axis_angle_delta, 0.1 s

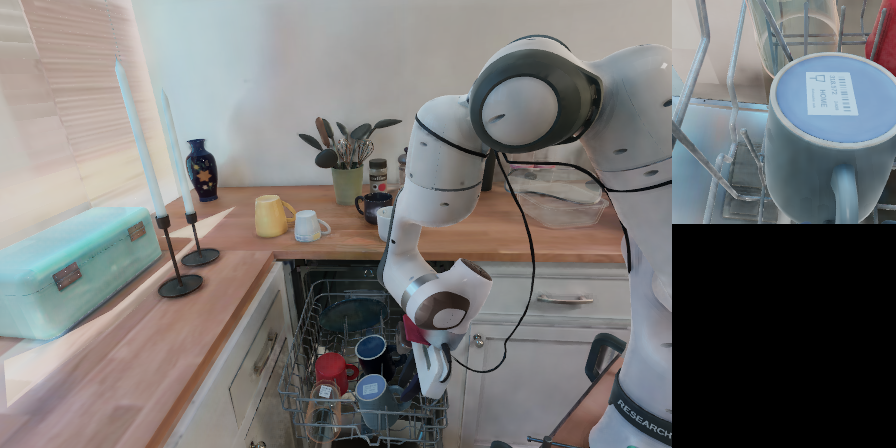R 380 129 -201, 26 32 -91, 76 -65 -1, 38. Camera -39 591 473, 75 -54 -39, -61 -79 -6

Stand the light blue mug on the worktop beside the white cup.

position: 0.0 0.5 -0.8; rotation: 0.56 0.83 0.05 0.2; gripper: 3.7
